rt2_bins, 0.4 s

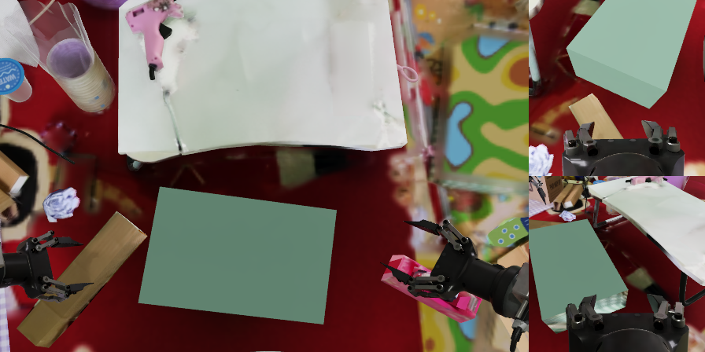R 389 -245 257, 42 60 -68, 85 -53 6, 76. L 370 278 149, 12 -49 -87, -94 -33 6, 70. Camera 298 -9 1055, 25 -3 -97, -1 -100 3

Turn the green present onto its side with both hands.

0 120 154 84 105 162 185 97 155 94 141 126 133 65 97
